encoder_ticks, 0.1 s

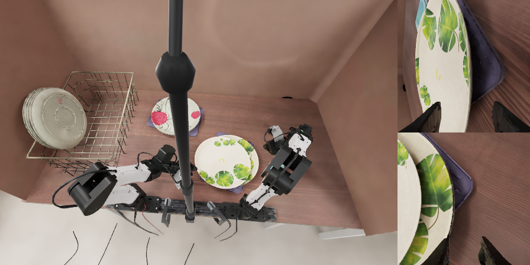R joints -36 96 67 -52 -32 -61, 316 -369 115, 41 34 -84, 46 -88 -12, 21. L joints -39 68 15 12 35 103, 160 3 82, 14 -83 -54, -32 48 -82, 43. Camera -180 -30 964, 54 2 -84, 8 -100 2
1640,3142,2808,1462,1686,1358,21,1609,2826,2217,2183,2446,3217,43

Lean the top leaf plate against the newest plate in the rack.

1640,3142,2808,1462,1686,1358,20,1590,2865,2221,2229,2430,3201,43
